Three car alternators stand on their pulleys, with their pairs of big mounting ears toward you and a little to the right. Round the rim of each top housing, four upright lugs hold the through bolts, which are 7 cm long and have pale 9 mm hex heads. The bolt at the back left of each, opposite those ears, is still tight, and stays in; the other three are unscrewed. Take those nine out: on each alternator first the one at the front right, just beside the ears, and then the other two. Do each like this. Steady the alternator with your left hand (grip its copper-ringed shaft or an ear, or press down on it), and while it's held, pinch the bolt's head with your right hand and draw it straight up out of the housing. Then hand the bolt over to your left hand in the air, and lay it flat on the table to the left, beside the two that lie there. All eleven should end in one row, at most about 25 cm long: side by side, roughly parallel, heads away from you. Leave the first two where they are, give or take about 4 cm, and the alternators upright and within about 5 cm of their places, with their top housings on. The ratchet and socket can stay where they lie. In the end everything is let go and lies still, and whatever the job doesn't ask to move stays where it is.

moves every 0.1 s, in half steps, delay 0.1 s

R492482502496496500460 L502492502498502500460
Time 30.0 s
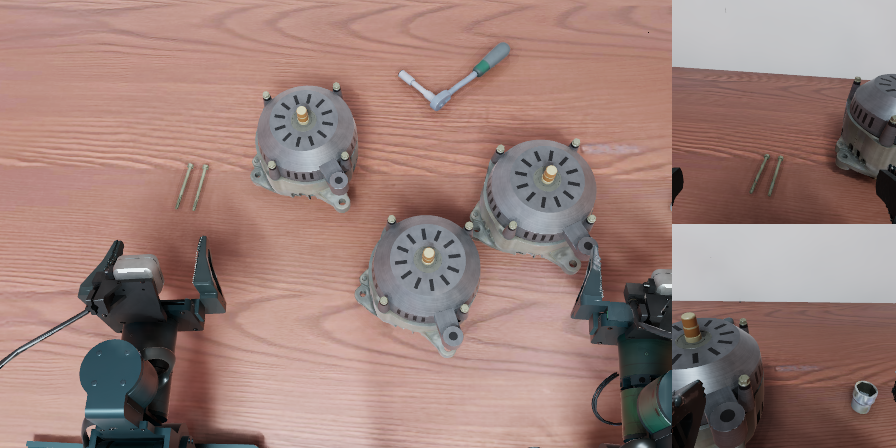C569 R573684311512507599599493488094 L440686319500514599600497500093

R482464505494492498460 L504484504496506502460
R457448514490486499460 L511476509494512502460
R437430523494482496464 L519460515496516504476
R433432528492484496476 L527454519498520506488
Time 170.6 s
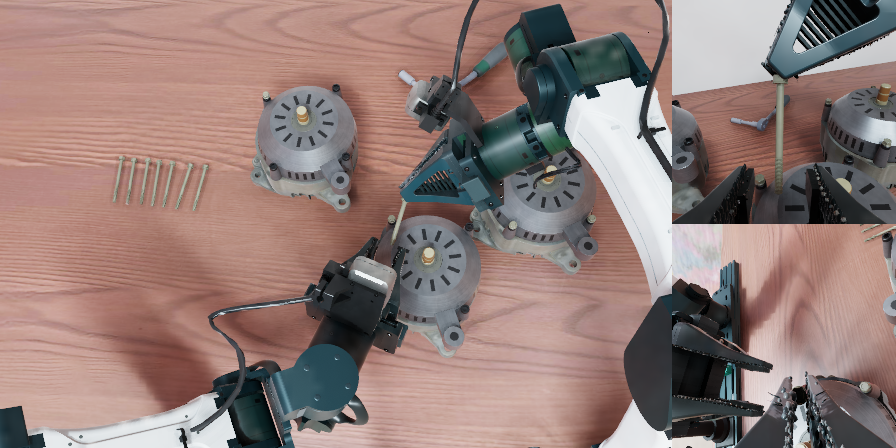C569 R510670324416551483514552584008 L505679313543513589590501457024

L524498535
L528488531502504496500
L527484525504506494500
L525484517504506494500
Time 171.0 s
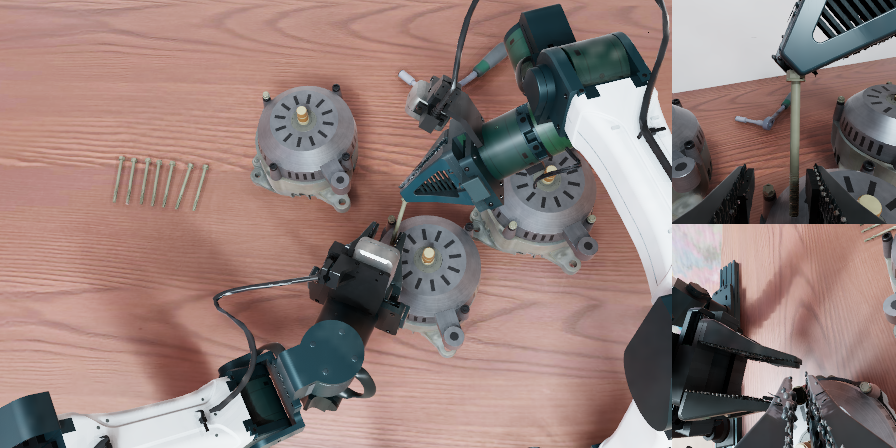C569 R510670324416551483514552584008 L506681318542515590591502458024

L521486511
L518484507
L514482505
L514482505
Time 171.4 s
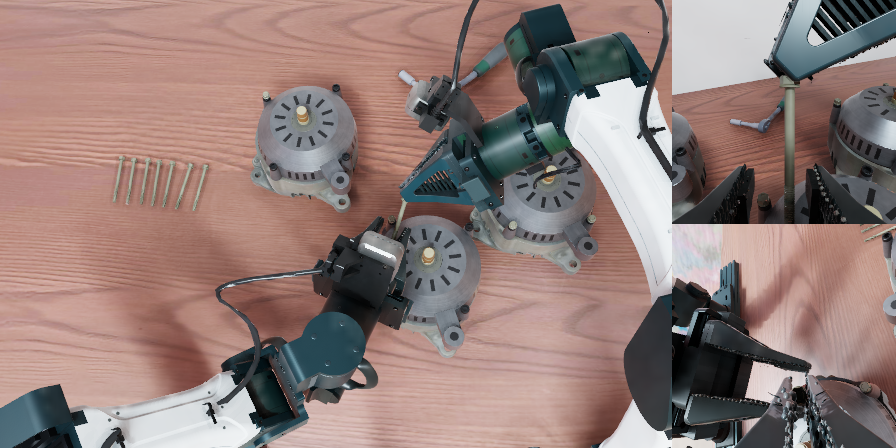C569 R510670324416551483514552584008 L507681319543515589590502456024

L512482505
L512482505
L508486504
L504494502500500498476
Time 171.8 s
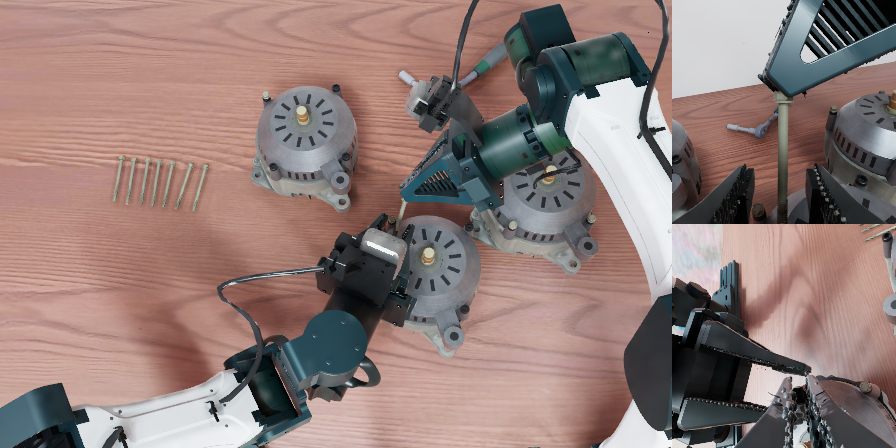C569 R510670324416551483514552584008 L509679320544513589590501456024

L502498502500500500476
L502498500500500500494
hold
hold
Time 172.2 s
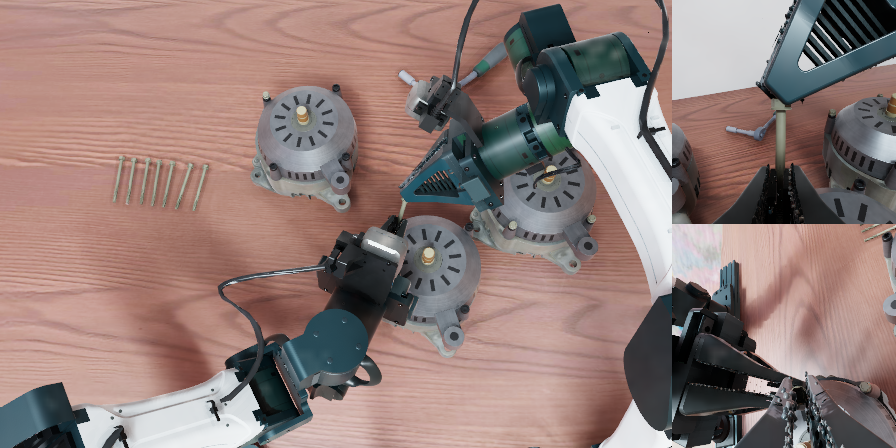C569 R510670324416551483514552584008 L509679320544513589590501455003

hold
R500500500502500500511
R500500500502500500511
R500500500500500498506
L498506498
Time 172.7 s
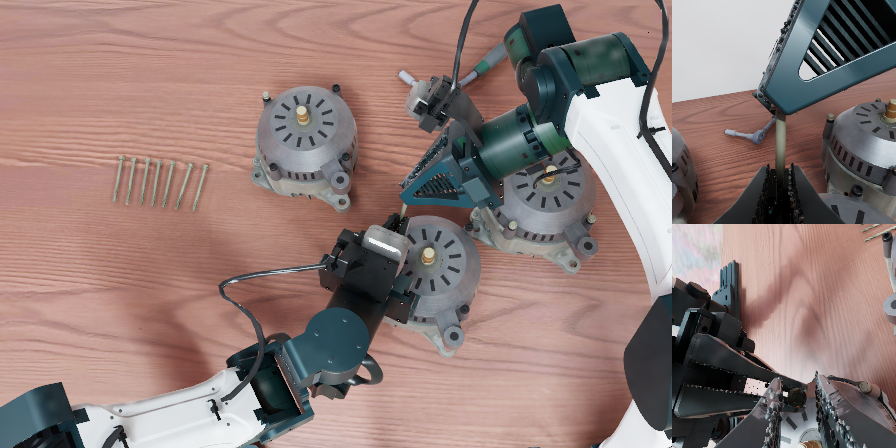C569 R510670324416551483514552584017 L509678320544512589590500455003

L498508498
L498508498
R506496502 L477510487494498502498
R510492503502502498500 L457512476490496505498
R521490509506506498500 L431504484488496501498
R529488512508510496500 L416504499486492497498
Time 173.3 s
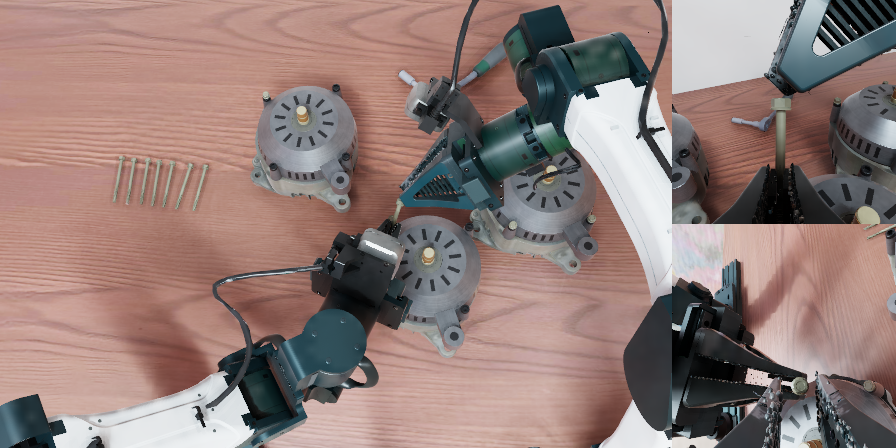C569 R510670323416551482514553584018 L507680319543517589590504456003

R535486510510512495500 L410512509482492497498
R530484506510510495500 L436514505486498495498
R534484500512512493500 L442516509484500493498
R542488500512516491500 L439524513480500497498
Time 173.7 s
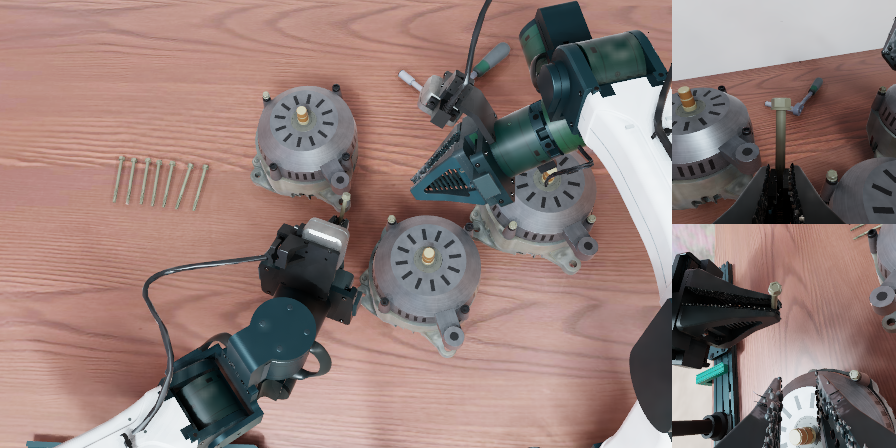C569 R513669325416552487518551584018 L492679321537525590592502461003

R550492499511520489500 L427524518478500499498
R542494500508518492500 L453512511486504495498
R544496498508518492500 L459506514486506495498
R548500497507520490500 L453510519484508499498
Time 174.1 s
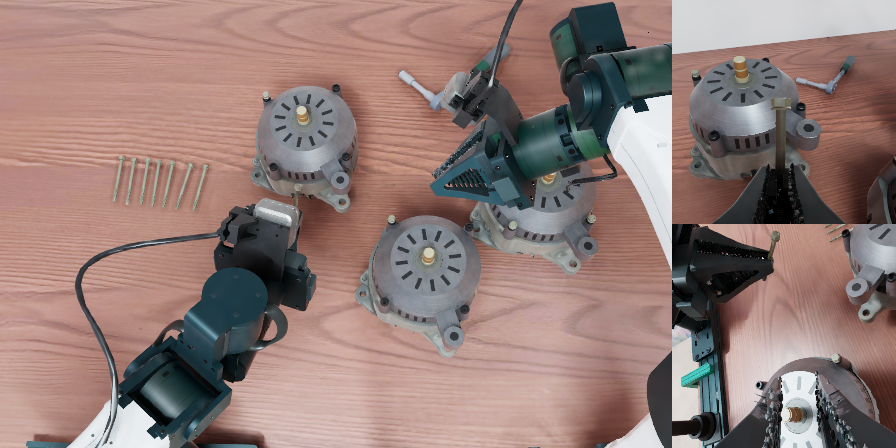C569 R518668325417555496526546585018 L479683325532535588594499466003

R554502499509524487500 L441504527484506501498
R544498498509520489500 L467488520492510498498
R544500496507520490500 L469486520494512498498
R548504497507522490500 L459494524490510501498
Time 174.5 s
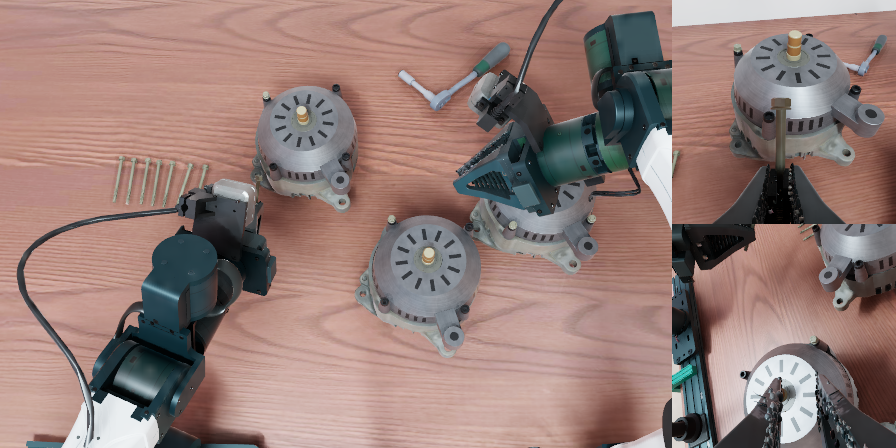C569 R524668326419559506536540584018 L467685329528544585595497470003

R554506497509526487500 L444500531486506503498
R546504496507522490500 L465498524490510501498
R544504496507522490500 L465496526492510502498
R548508497507522490500 L455500528488508503498
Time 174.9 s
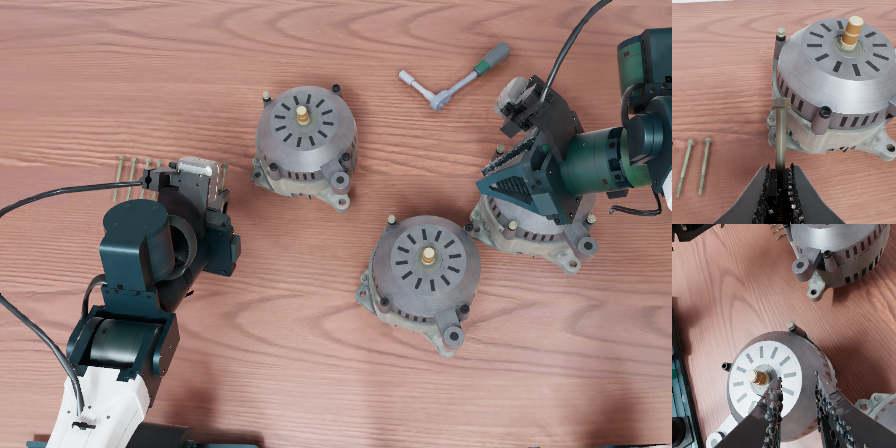C569 R530668326422561516545535582018 L457687333525552582596496473003

R554510497507526488500 L440498535488504505498
R544508496507520490500 L457494528492506502498
R544508496507522490500 L459498528492508504498
R548512497507522490500 L450502531490506505498
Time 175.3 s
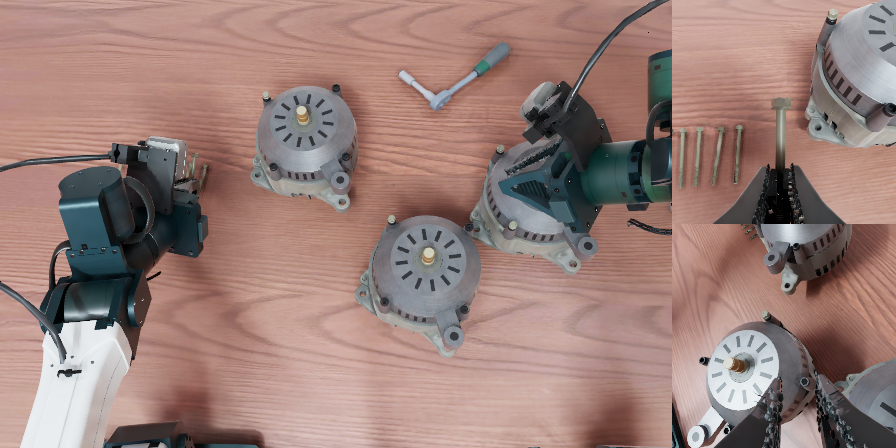C569 R536669326427563526554529579018 L447690338523561576597495475003

R554512497507526488500 L436508538488504507498
R544510496507522490500 L454504531492504504498
R544510496507522490500 L454506531490504507498
R548514495507524490500 L446510531488502507498
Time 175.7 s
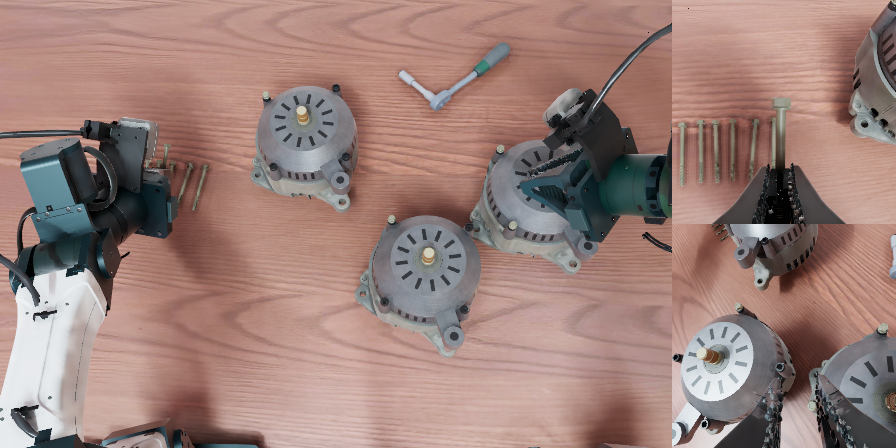C569 R542670326433564536562523575018 L437693343520569570597494477003

R554516497507526490500 L430516538486500507498
R544514496505522490500 L447512529490502507498
R544516496505522490500 L449516527488502507498
R548518495507524490500 L445522529486500507498
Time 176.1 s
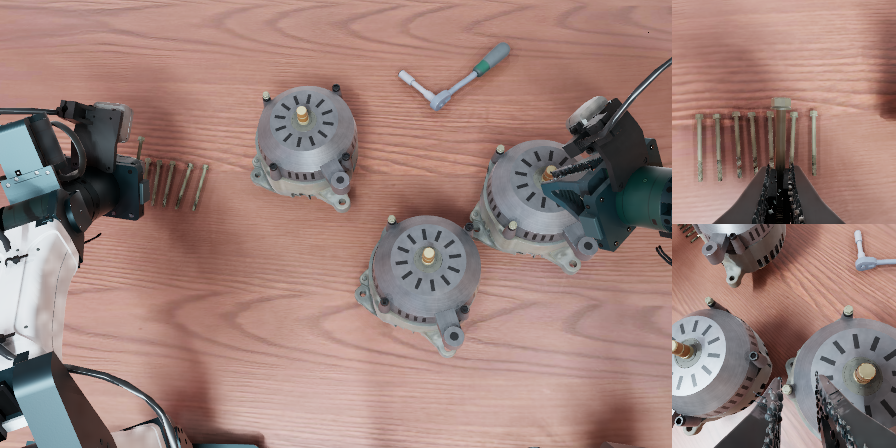C569 R548672326439565545570517569018 L427697348517576563598495480003

R554520495507526490500 L430532534484496509498
R544516494505522490500 L443526525486496509498
R542518496505522490500 L445532521486496509498
R544522496507522490500 L443540523484496509498
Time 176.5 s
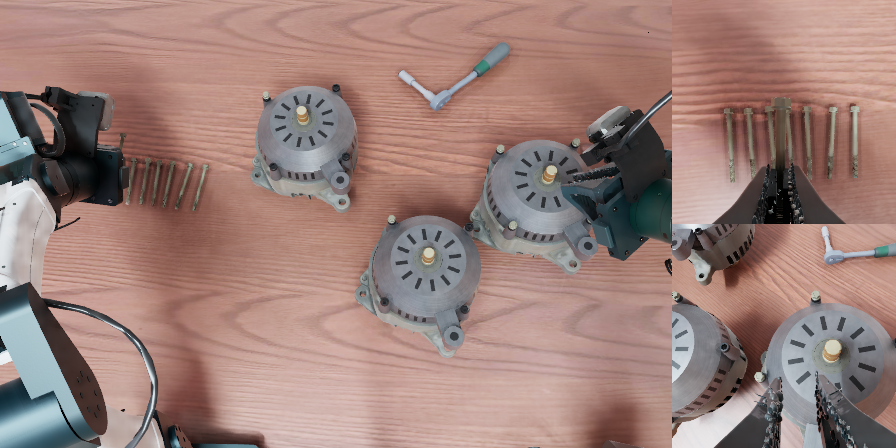C569 R554674326447565555578511562018 L418703353515583555598495481003

R550526495505524490500 L433554526481494511498
R540522494504520492500 L447546517484496509498
R534520494504518494500 L455550512488496509498
R532520494504516494500 L460550510490496509498
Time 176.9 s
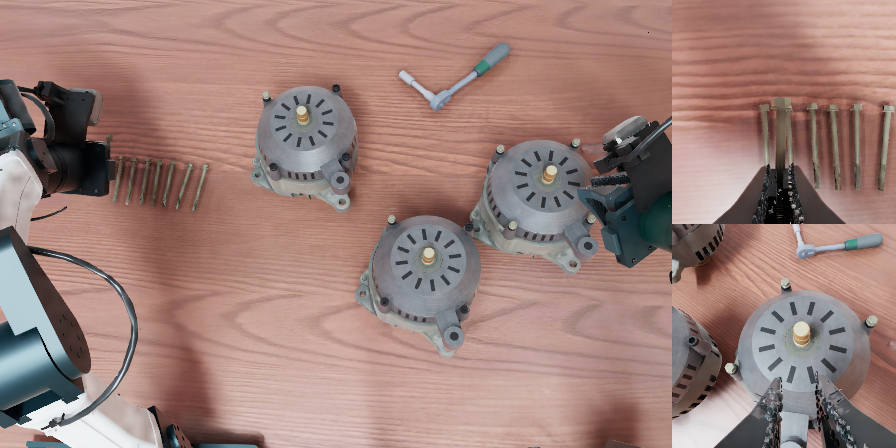C569 R559677326454565561582506557018 L411710356511587547599496484003

R530520494504516494500 L462556510490496507498
R528518494502514494500 L466550510492496506498
R524516495502514496500 L469538512496498506498
R522512495502512496500 L477528511500498506498
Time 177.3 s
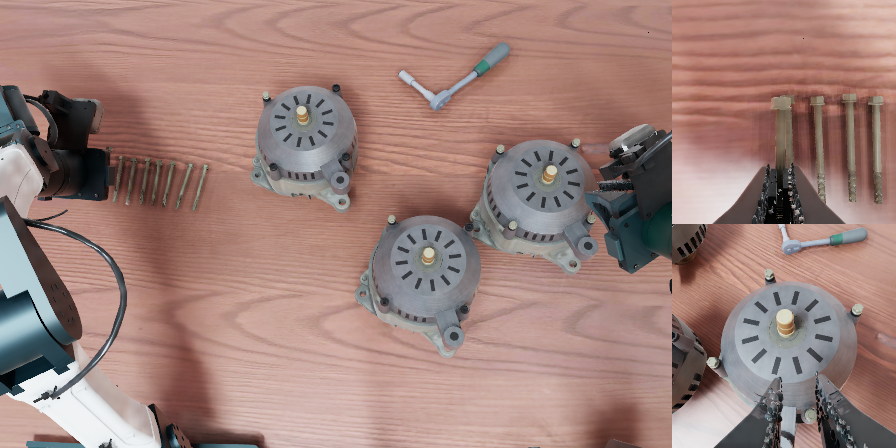C569 R562680326458564564585503552018 L406720357509591541599496486003

R518512495500510496500 L480524509500498506498
R518510495502510496500 L486520505
R518508497502510496500 L488522503
R516510495500508498500 L490522503
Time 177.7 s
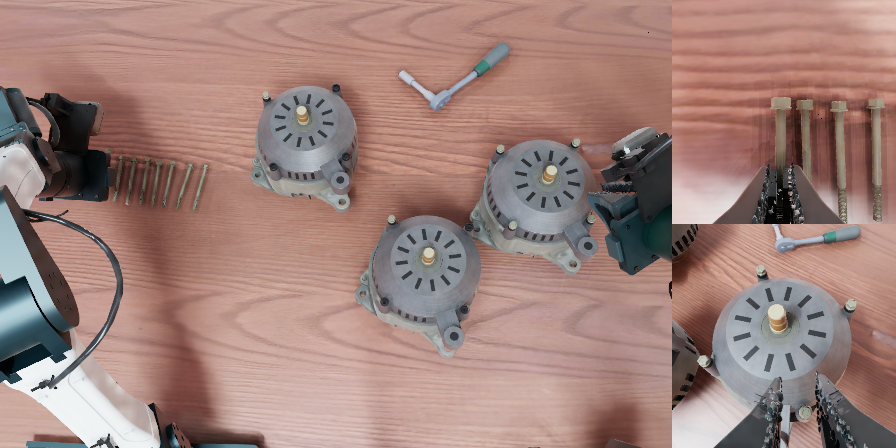C569 R563681326460564565586502551018 L404723358508591540599498486003

R516508495500508498500 L490524501
R516508495502508496500 L492528498
R514508495502508496500 L494524496
R514506495502508498500 L494518492
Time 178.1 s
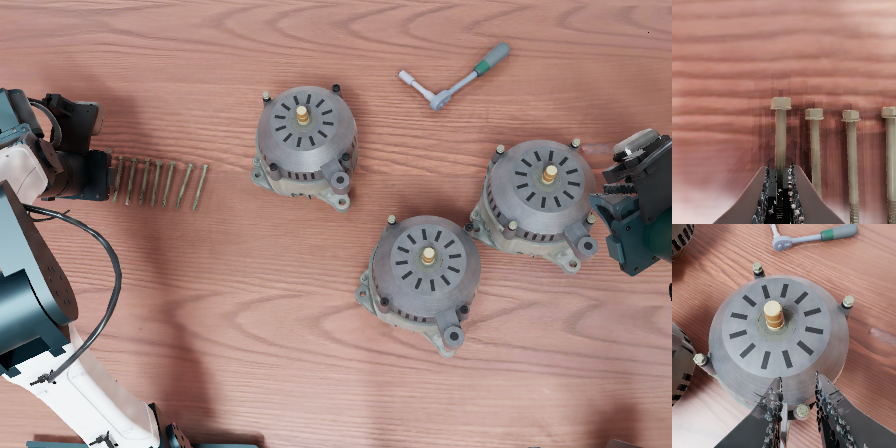C569 R563682326460564566587502550018 L404725359507591541599499486003

R514504495500508498500 L496514492
R512504495500506498500 L496514492
R510504497 L496514492
R506504498 L496514492
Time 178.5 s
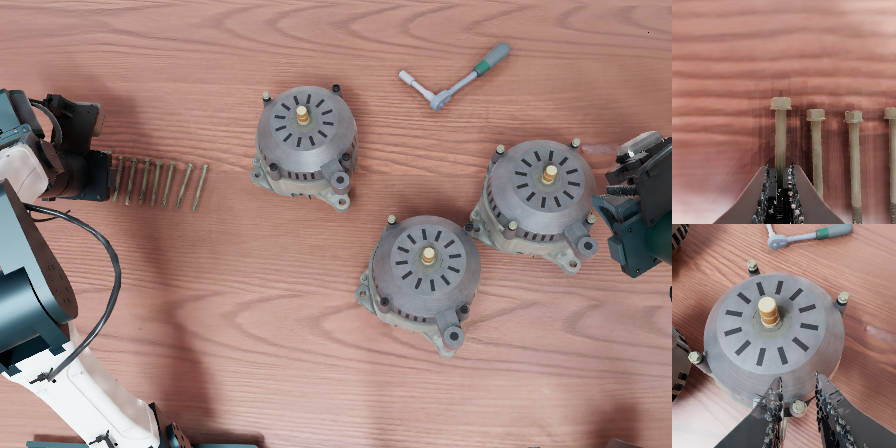C569 R564682326462564567587501549018 L404726359507591541599499486003

R504502500 L497514490
L499512488
L500508492
L500504496
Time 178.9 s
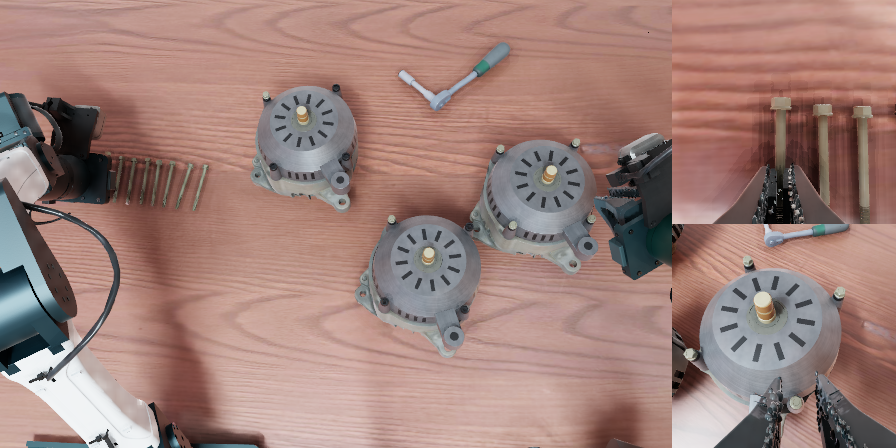C569 R565682326463564567588501548018 L403727358506591541599499486003

hold
hold
hold
L500500500500500500514
L500500500500500500513
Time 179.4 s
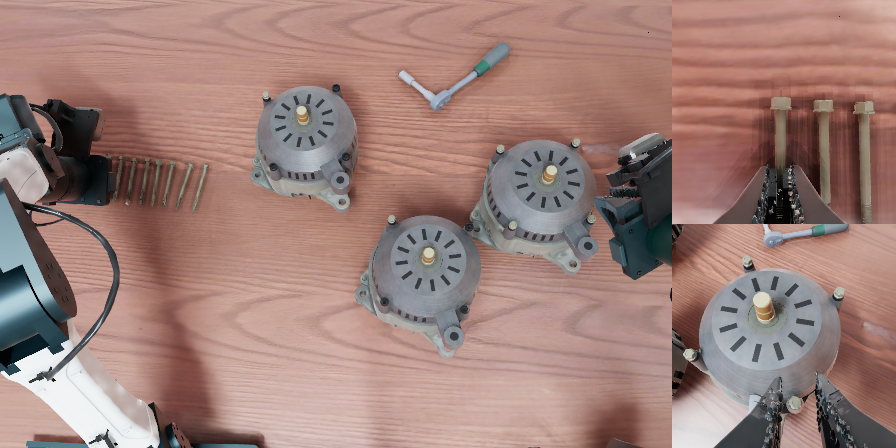C569 R565682326463564567588501548018 L403728358506591540599499486003

L500500500500500500509
L500500500
hold
hold
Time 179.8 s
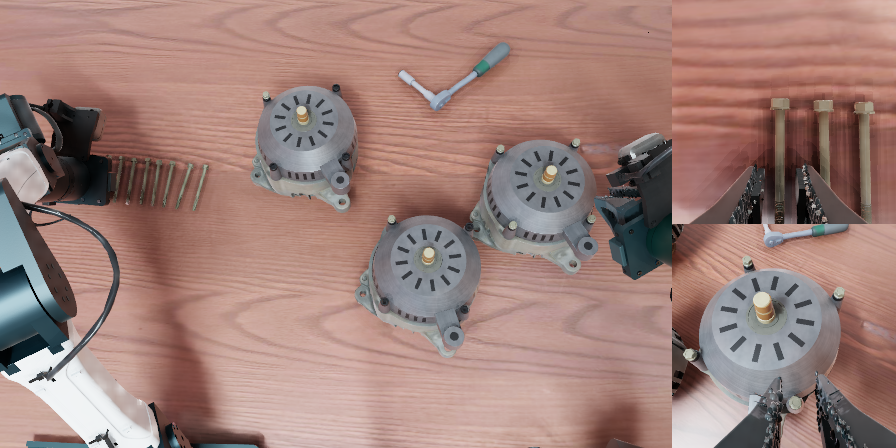C569 R565682326463564567588501548018 L403728358506591540599499486014

L500470500
L500440500
L498434506
L497406518510502503500
L497382526514502505500
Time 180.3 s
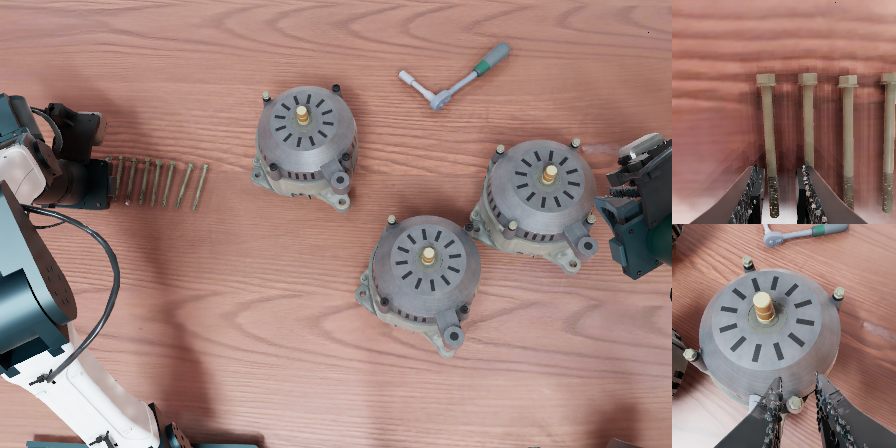C569 R565682326463564567588501548018 L405727355509593535599495487014

L503364526516502507500
L502382528516502507500
L523394521518506505500
L547406511516508501500
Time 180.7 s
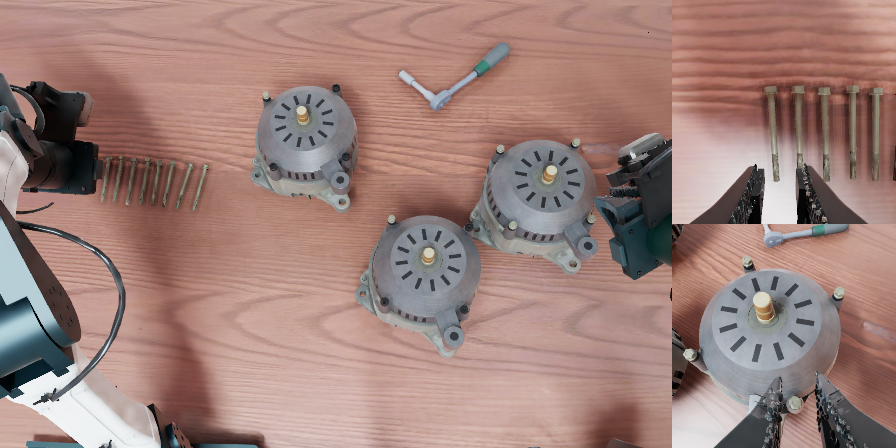C569 R565682326463564567588501548018 L404714355508593537599497486014

L564402507516510499500
L562416507516510497500
L570426502514510495515
L582436494512510491515
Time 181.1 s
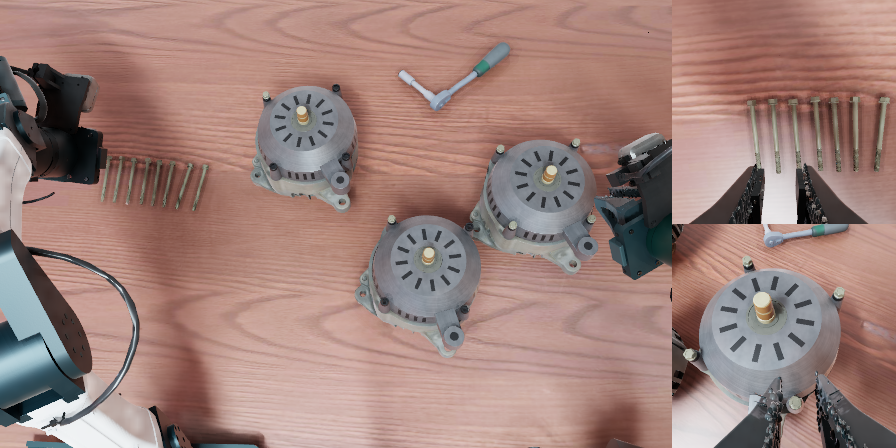C569 R565682326463564567588501548018 L410703356508591542598500482018

L597438487512512491508
L582444490512510491500
L581448486511508489500
L587452483509508489500
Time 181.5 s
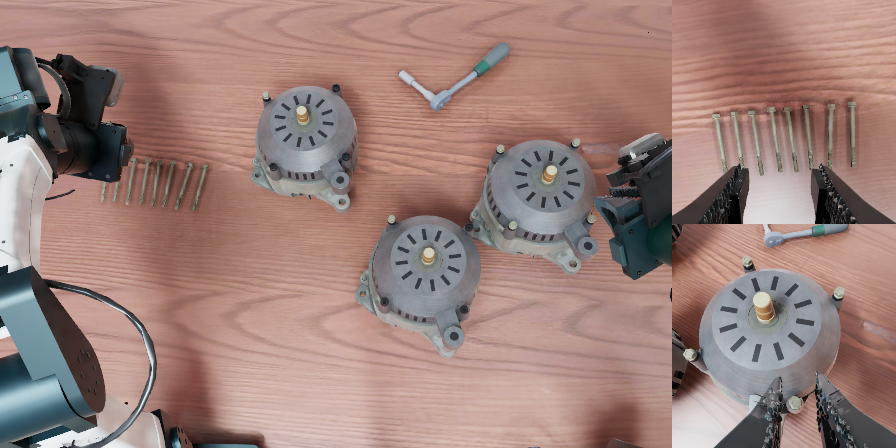C569 R565682326463564567588501548018 L421696355512588545597500476029

L601450481509510487500
L583454485509508489500
L583458481509508489500
L589462477509508489500
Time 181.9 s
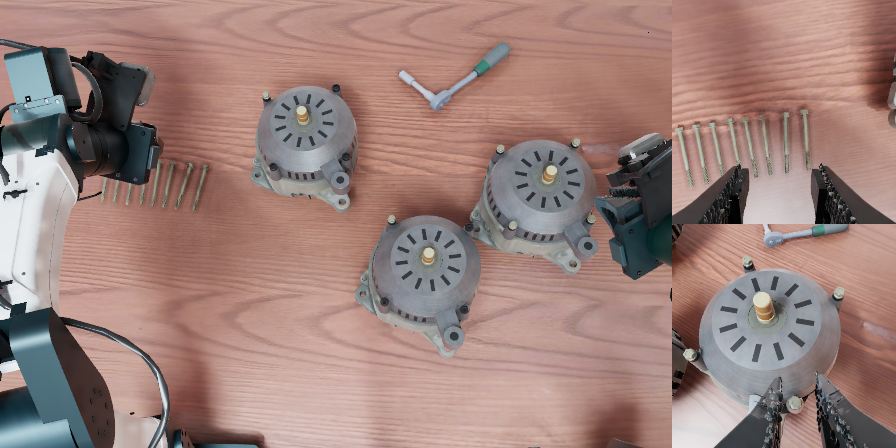C569 R565682326463564567588501548018 L432692353516586548595499470029

L601458477511510489500
L579458484511506489500
L575460484509506489500
L581464480510506491500
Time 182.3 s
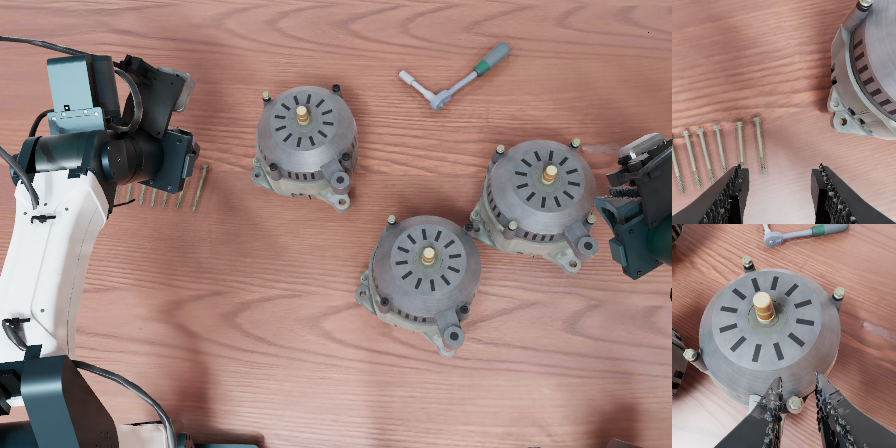C569 R565682326463564567588501548018 L445689349521584549593497464029

L595464477512508491500
L575466480512506493500
L569468480510504493500
L575470478510504493500
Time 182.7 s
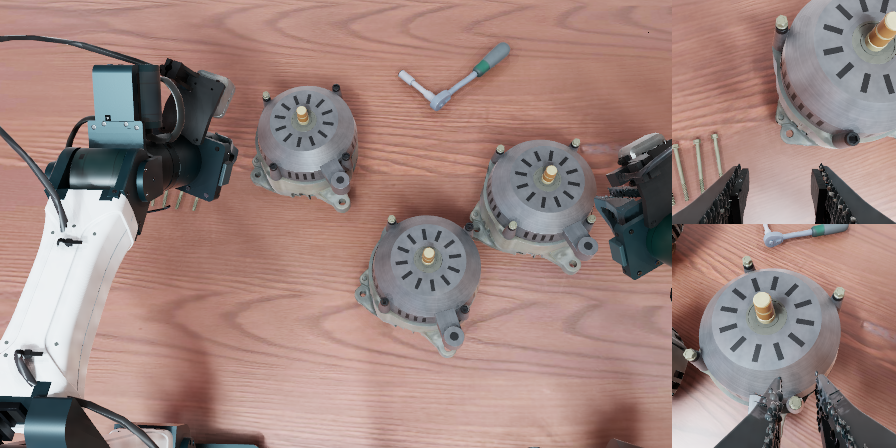C569 R565682326463564567588501548018 L457686347527582551591496458029

L589468473510506491500
L569470478510502491500
L567472478510502491500
L573474476508502494500
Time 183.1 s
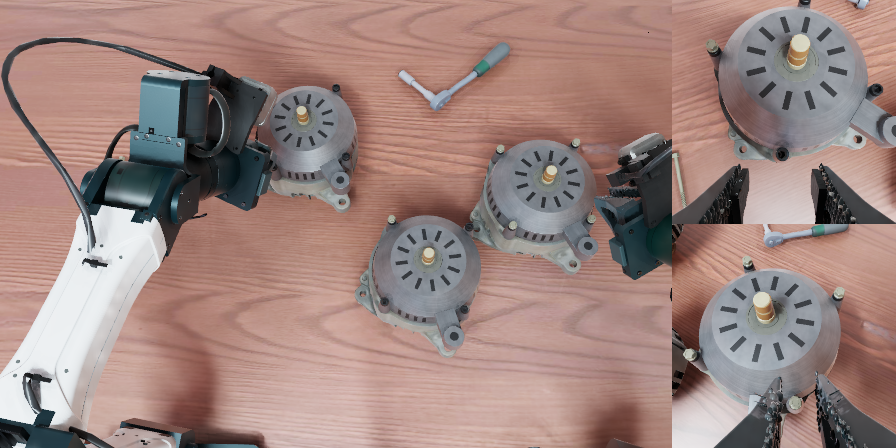C569 R565682326463564567588501548018 L470684344532579552588496453029

L585472471510504493500
L565472478508502494500
L563474479508500494500
R500500500 L569474478510502491500
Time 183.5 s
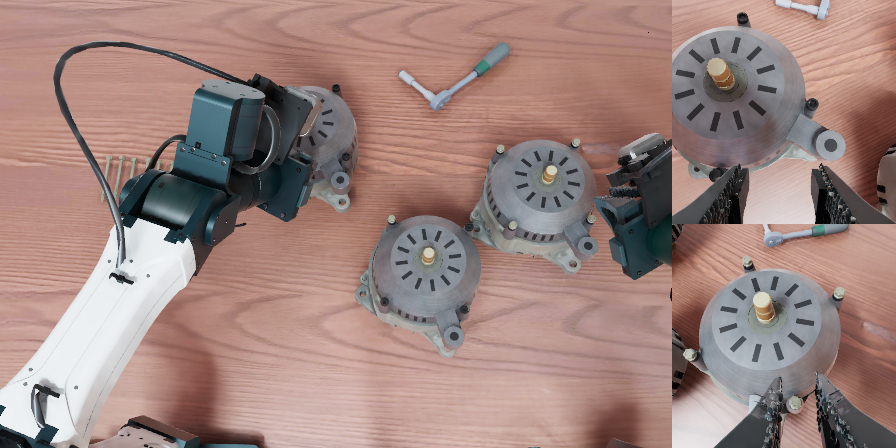C569 R565682326463564567588501548018 L482683341536577553585496448029

R500502500 L585472473512504491500
L563478477508502494500
R500504498 L563482479506502494500
R500508498 L569482480508502494500
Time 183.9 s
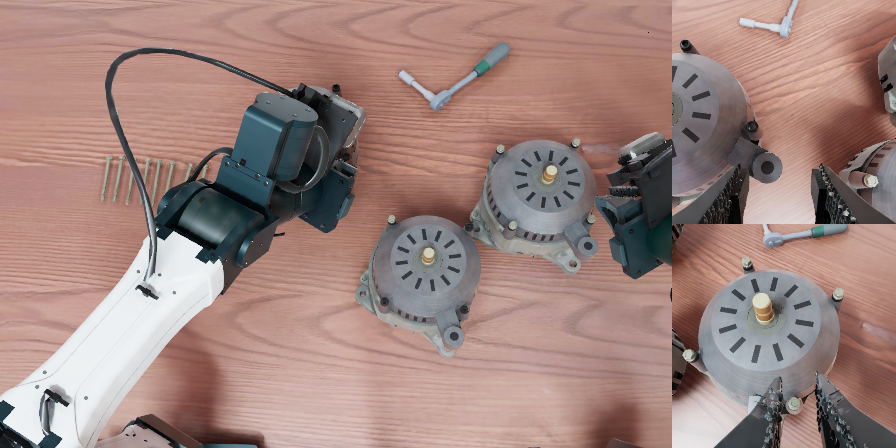C569 R565682326463564567588501548018 L494681337540574554582497443029

R500512498 L587482477508504492500
R498512496 L567484484506502494500
R498520494 L567480488508502492500
R498526492 L578470490512502491500
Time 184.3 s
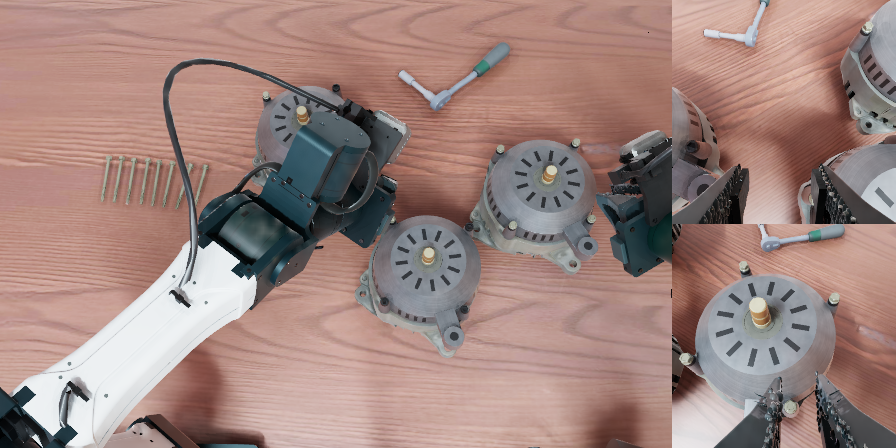C569 R565682326464563568588499547018 L505682334544572554579497439029

R495530490 L593468485511506489500
R495528490 L574466490509502489500
R496528492 L574466494509502489500
R498528492 L582466494511504489500
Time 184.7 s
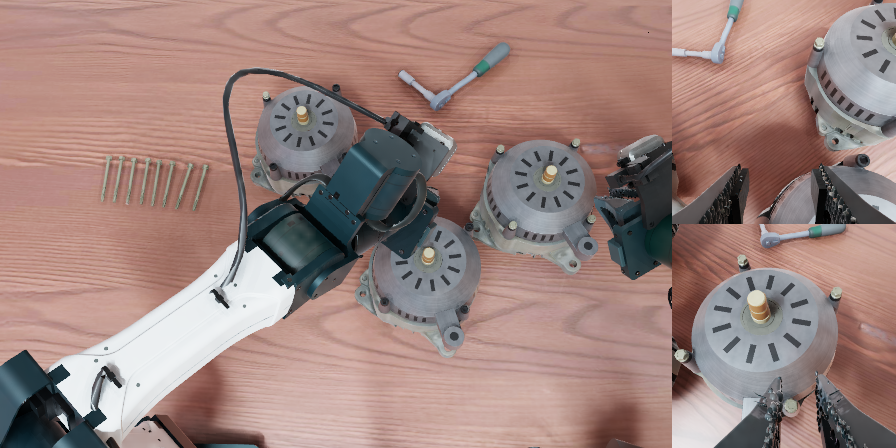C569 R565684326464563568588500547018 L515683331547570553576498435029

R495532490 L598466491511506487500
R495530490 L576470492509504489500
R495528490 L576472496509504489500
R496524492 L580472500511504489500
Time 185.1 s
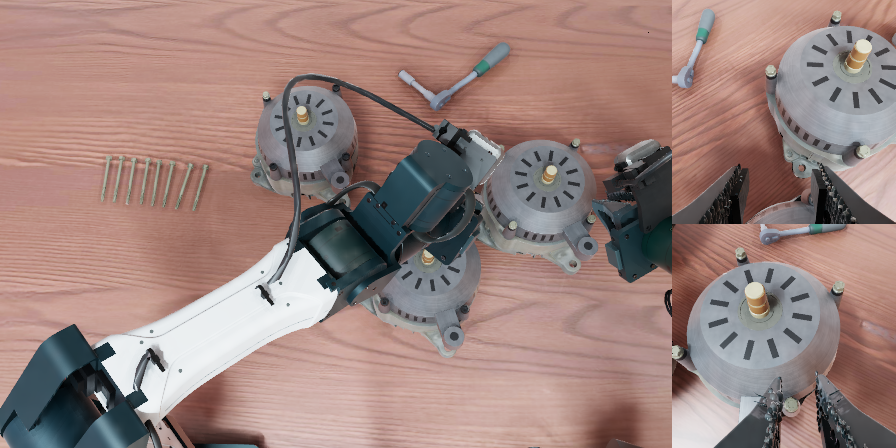C569 R565686326464563569588499547018 L527683330551567554573499432029

R496524492 L586474497509506489500
R496524492 L576478496507506490500
R496524492 L554472497507502490500
R496522492 L546472502507502490500
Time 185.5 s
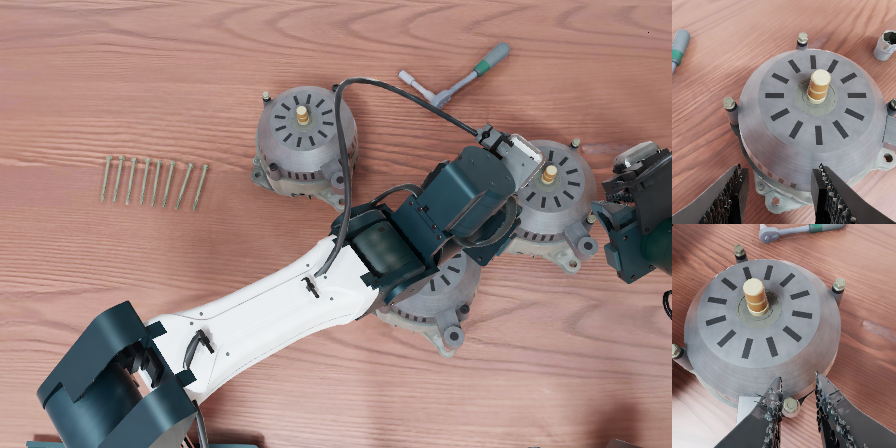C569 R565687326464563569588499547018 L538685330554565554570501429029

R496520492 L544472504507502490500
R495520490 L544476506505502490500
R495520490 L540478502506502492500
R498514494 L538476500506504492500
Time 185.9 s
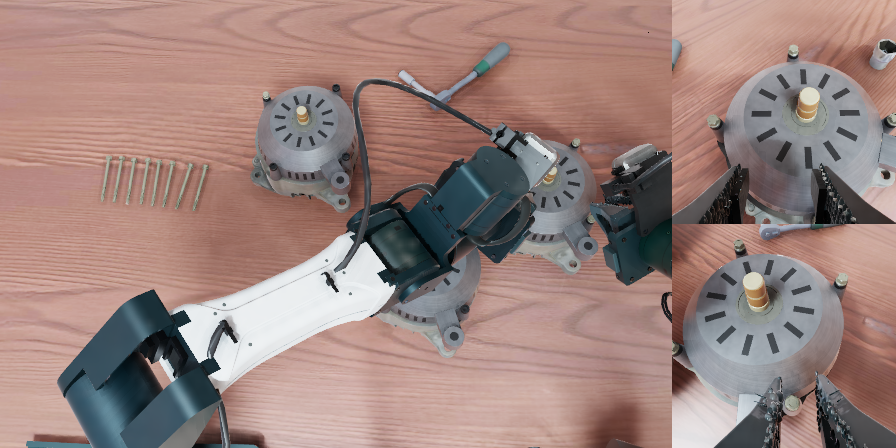C569 R565688326464563568588499547018 L542686331555563554570501428029

R498508498 L538472500506504492500
R498504498 L538472500506504492500
L540472498506504492500
L536472496506504492500
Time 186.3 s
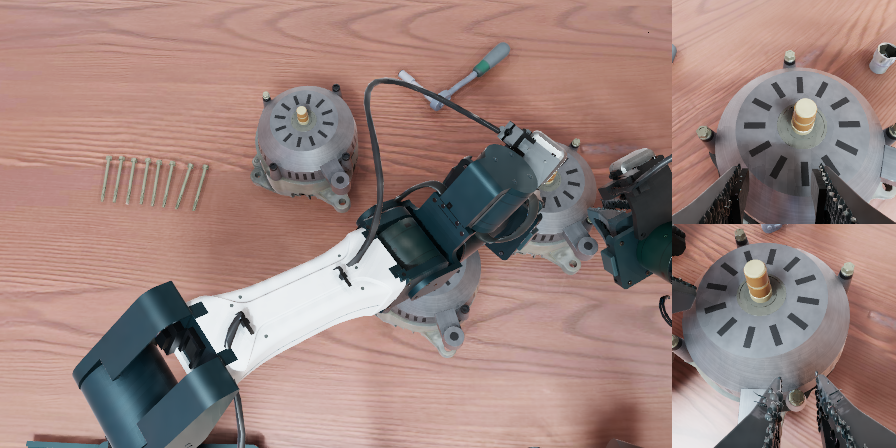C569 R565690325463564567588501547018 L545688333556562554569500428029

L532470494506504494500
L526468493506504494500
L526466493506504494500
L524466493506504494500
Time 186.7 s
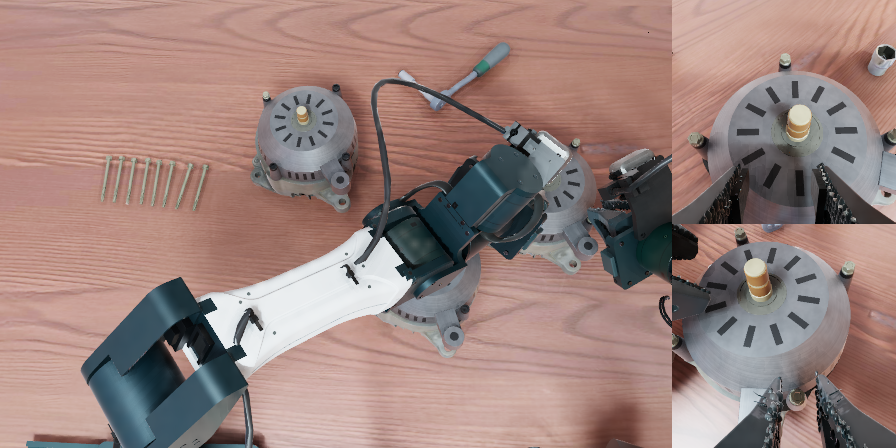C569 R565690325463564567588501547018 L546688333556562554569500428029

L524466493506504494500
L518472495504502494500
L508484498
L502490500
